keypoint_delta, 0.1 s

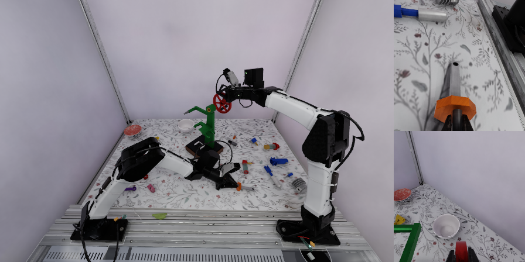R 116 313 691, -67 28 69, 72 0 70, 12. L 170 633 358, 87 44 -21, -10 -26 -96, 9. Camera 666, -1 64 77, 100 2 0

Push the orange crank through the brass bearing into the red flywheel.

R500500500508500508492500492 L494472499502507517500501500
